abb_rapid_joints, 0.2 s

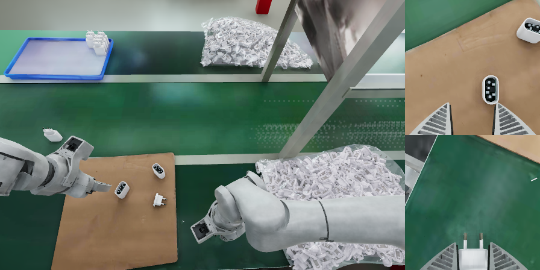R joints 22 -50 -110 -135 11 -57 63, 367 -117 53, -1 1 -100, 90 44 0, 33. L joints -26 70 98 -110 -131 67 41, 498 247 130, 24 -11 -97, -42 -91 0, 49. Camera 246 -31 810, 52 -6 -85, -5 -100 4
T_ROB_R: MoveAbsJ [22.1,-50.4,-109.8,-135.4,11.1,-56.9,63.3], vmax, fine, tool0;
T_ROB_R: g_MoveTo 32.9;
T_ROB_L: MoveAbsJ [-26.0,70.2,97.7,-110.0,-130.6,66.7,41.2], vmax, fine, tool0;
T_ROB_L: g_MoveTo 49.0;

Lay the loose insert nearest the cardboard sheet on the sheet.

T_ROB_R: MoveAbsJ [20.2,-40.9,-106.4,-131.7,13.0,-60.4,63.1], vmax, fine, tool0;
T_ROB_R: g_MoveTo 0.0;
T_ROB_L: g_MoveTo 50.1;
